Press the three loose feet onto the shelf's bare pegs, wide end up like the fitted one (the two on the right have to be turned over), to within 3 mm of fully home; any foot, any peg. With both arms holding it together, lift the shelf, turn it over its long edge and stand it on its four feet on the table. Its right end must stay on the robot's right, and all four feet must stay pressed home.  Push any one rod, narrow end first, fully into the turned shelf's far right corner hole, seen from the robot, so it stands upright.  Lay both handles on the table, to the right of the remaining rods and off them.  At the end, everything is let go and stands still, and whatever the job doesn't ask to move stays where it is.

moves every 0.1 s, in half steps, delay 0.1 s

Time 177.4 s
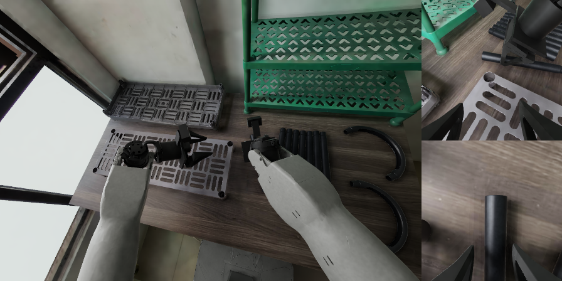C563 R516652309497590543600500508039e564592188 L477628303583550525530499405057e430601181

R500516498e522488516
R495518497e529484520
R507508503
R517496513
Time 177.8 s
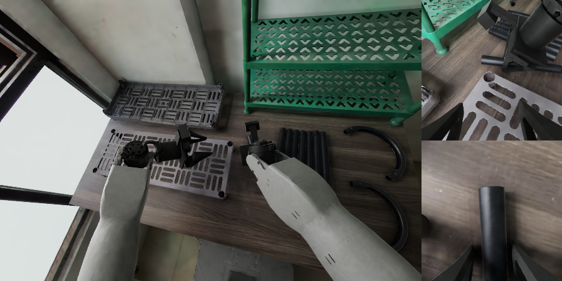C563 R515656307496591542600500509039e568591190 L477628303583550525530499405057e430601181

R509498504500502498461
R498500500500500500461
R496500499500500500475
R500500500500500500479
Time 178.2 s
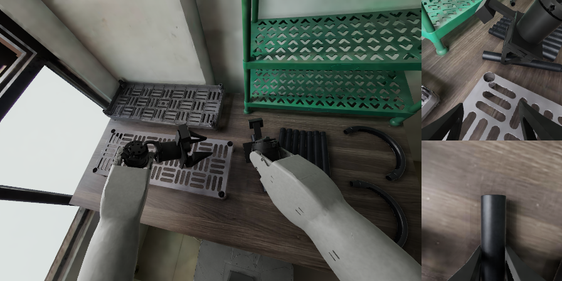C563 R516655308497590543600499508022e569590190 L477628303583550525530499405057e430601181

R500500500500500500479
R500500500500500500479
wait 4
R499456506517500502490
R500412510534498505490
R495374513551496507490
R496372509555496507490e574482463
